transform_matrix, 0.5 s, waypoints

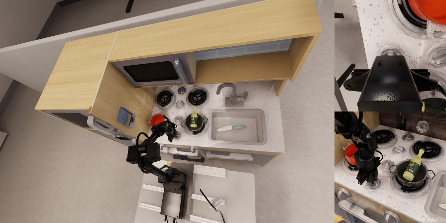R 223 49 94, 0 1 -100, 100 -4 0, 9. Camera 5 -249 940, 36 37 -86, 16 -93 -33
matrix: 0.037 0.999 0.001 0.223 0.999 -0.037 0.007 0.049 0.007 0.000 -1.000 0.094; gripper: 0.009

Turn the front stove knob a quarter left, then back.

matrix: -0.074 0.997 -0.001 0.223 0.997 0.074 0.007 0.049 0.007 0.000 -1.000 0.094; gripper: 0.002
